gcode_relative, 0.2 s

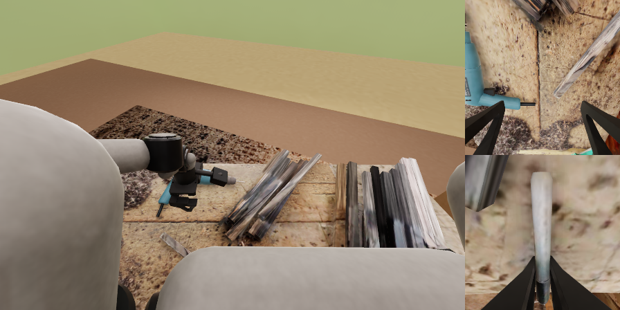R 132 -572 14, -1 0 -100, 5 -100 0, 15. L 351 182 210, 0 0 -100, -100 0 0, 89. Base. Camera 64 58 665, 71 0 -70, 1 -100 0

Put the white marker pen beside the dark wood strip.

T1 G91 G1 X1.0 Y-0.6 Z0.1 A-0.1 B-0.1 C0.0 S0.0
T2 G91 G1 X0.0 Y0.0 Z0.0 A0.0 B0.0 C0.0 S89.6
